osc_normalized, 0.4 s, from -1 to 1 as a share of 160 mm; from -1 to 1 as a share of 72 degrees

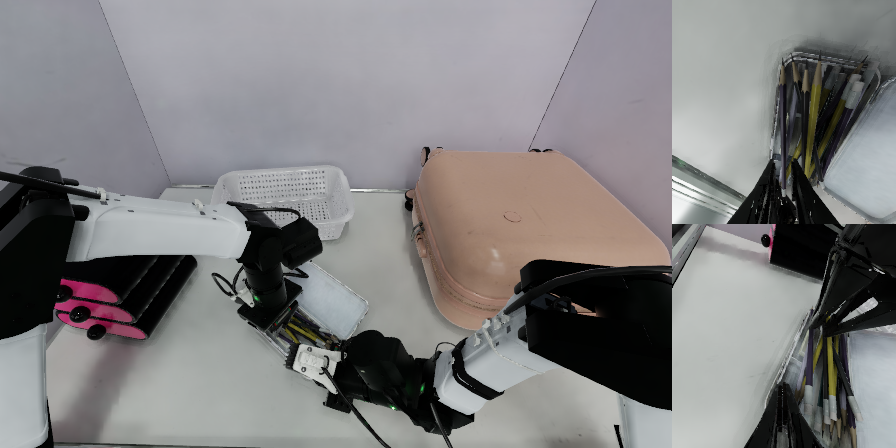R 171 52 26, 37 80 -48, 92 -24 31, 0. L 233 115 52, -5 -4 -100, 84 -53 -2, 14. Camera -88 6 601, 75 0 -66, 2 -100 2

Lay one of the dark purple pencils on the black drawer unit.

[0.000, 0.000, 0.000, 0.000, 0.000, 0.000, 1.00, -0.006, 0.002, -0.057, -0.002, 0.002, 0.000, 0.72]
